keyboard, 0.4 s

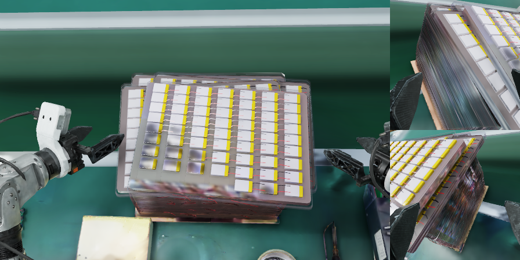R 236 669 358, -57 39 72, 81 40 43, 82. L -188 668 391, 61 40 69, 79 -40 -47, 82. Camera 925, -3 86 51, 100 3 0

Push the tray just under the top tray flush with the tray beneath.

R> a2 w6 L> d4 f1 w7
